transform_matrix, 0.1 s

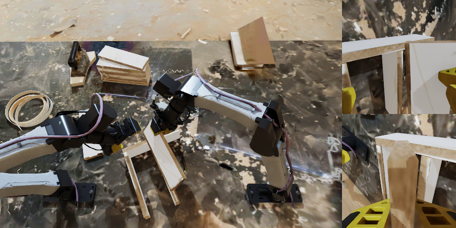R 181 49 175, -32 52 -79, 33 -72 -61, 16. L 153 151 188, 29 -51 -81, 36 -73 59, 93. Camera -155 -11 859, 52 1 -85, 1 -100 -1
right matrix: 0.888 0.326 -0.324 0.181 0.455 -0.723 0.520 0.049 -0.065 -0.609 -0.791 0.175; gripper: 0.016
left matrix: 0.888 0.358 0.290 0.153 0.460 -0.726 -0.511 0.151 0.028 0.587 -0.809 0.188; gripper: 0.093

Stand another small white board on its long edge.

right matrix: 0.893 0.374 -0.252 0.171 0.450 -0.769 0.454 0.025 -0.024 -0.518 -0.855 0.178; gripper: 0.000
left matrix: 0.911 0.352 0.216 0.162 0.413 -0.797 -0.440 0.187 0.017 0.490 -0.872 0.164; gripper: 0.094
